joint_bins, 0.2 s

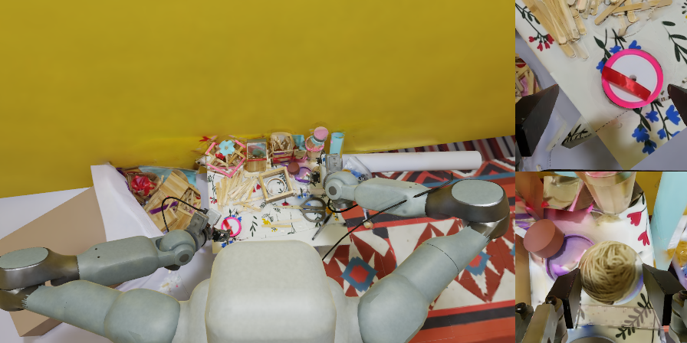R joints 26 39 -96 107 120 -5 42, 520 -218 86, 53 4 -85, 9 -100 1, 50. L joints -3 -18 84 -131 -83 20 -36, 334 155 84, 45 -28 -84, -53 -85 0, 88. Camera 9 9 1287, 40 1 -92, -2 -100 -2

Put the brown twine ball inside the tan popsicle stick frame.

126 126 132 130 127 126 131 21 123 143 126 123 131 135 139 225
